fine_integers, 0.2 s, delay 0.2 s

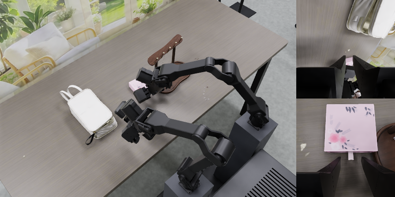R 442 49 29, 47 -5 -88, -11 -99 0, 37. L 328 243 124, 67 -18 -72, 73 33 60, 13. Camera -254 668 1192, 46 -40 -79, -66 -75 0
44204,4933,2875,30174,-1681,7536,3746,32794,24341,12398,14548,19164,3630,1296

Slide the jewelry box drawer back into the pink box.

38464,5439,8621,31615,-1811,8465,3803,32808,24344,12420,14546,19158,3636,1329
